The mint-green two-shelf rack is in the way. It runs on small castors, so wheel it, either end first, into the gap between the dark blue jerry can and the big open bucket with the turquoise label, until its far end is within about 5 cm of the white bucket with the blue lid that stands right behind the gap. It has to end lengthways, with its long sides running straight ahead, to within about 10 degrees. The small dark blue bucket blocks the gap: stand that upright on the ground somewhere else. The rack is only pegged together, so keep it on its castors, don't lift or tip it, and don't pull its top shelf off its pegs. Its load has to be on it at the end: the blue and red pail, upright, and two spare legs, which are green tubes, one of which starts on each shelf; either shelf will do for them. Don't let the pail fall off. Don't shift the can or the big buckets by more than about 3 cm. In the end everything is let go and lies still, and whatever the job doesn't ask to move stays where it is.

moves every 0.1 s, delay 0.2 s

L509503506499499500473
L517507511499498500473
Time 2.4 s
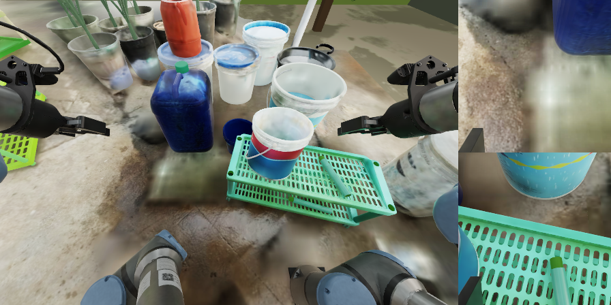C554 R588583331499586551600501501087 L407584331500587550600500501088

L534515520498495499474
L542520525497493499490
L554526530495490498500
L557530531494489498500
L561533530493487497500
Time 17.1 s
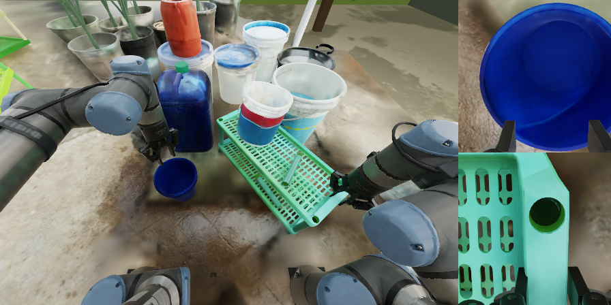C554 R586631299500600500552500415028 L445623334498599485557514581050

R447499504500513500490
R447499507500512500490
R447499510500513500490
R448499514500512500490
R449499517500512500490
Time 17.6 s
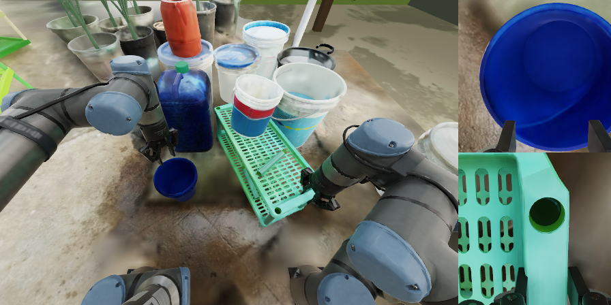C554 R562631301500600500533500406028 L445623334498599485557514581050

R450499522500511500490
R451500525500511500490
R455500531500510500490
R458499535500510500490
R464499540500509500490
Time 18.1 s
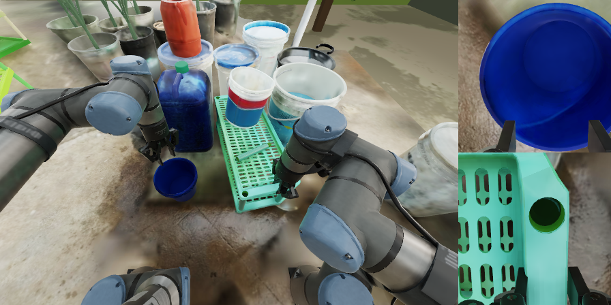C554 R539631312500600500516500401028 L445623334498599485557514581050

R468499543500508500490
R474500547500506500490
R477500549500505500490
R483500549500504500490
R487499547500504500490
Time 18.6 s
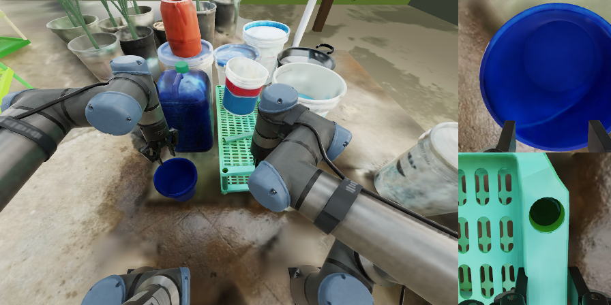C554 R525631332500600499504499400028 L445623334498599485557514581050

R492500540
R495500534
R497500525
R499499520
R499499511
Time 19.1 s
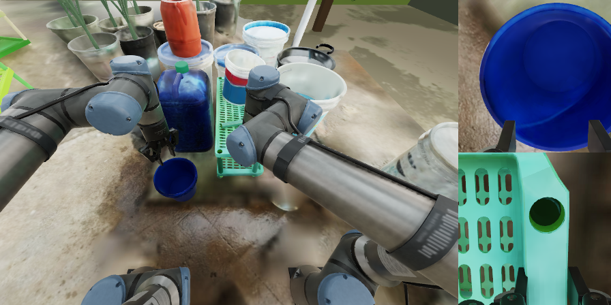C554 R521631349500600499501499400028 L445623334498599485557514581050

R500500505
hold
hold
R500500501501500500527
R500500500501500500527
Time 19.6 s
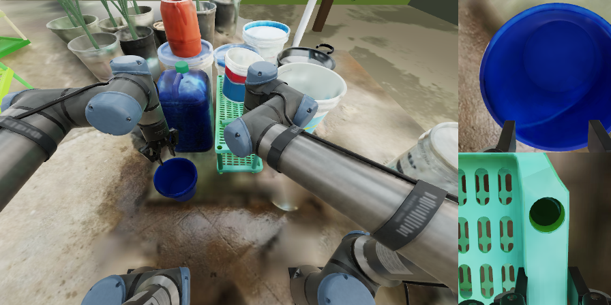C554 R521631352500600499501499400028 L445623334498599485557514581050

R500499500500500500527
R500497499500500500521
R500485500500500500509
R501475501
R509460496
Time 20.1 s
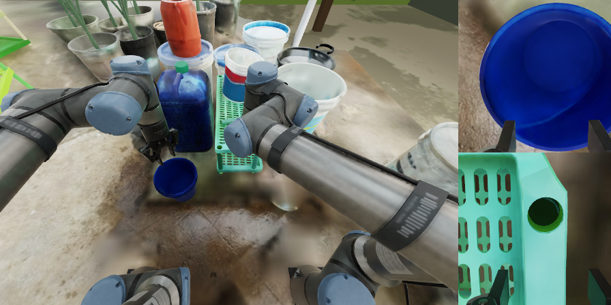C554 R521630352500600500501500400055 L445623334498599485557514581050

R517453490
R533455478
R543463471
R548472468
R545474470
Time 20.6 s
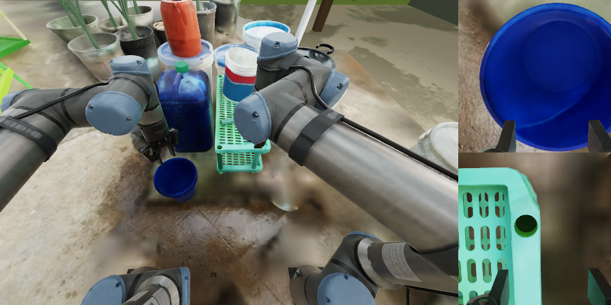C554 R531612345500600500501500400055 L445623334498599485557514581050

R535480476
R527485482
R514493491
R506497496
hold
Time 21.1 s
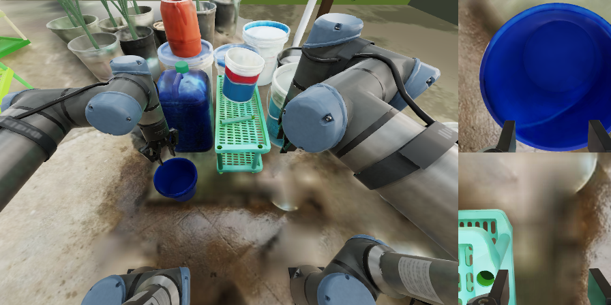C554 R546604335500600500501500400055 L445623334498599485557514581050

hold
hold
hold
hold
hold
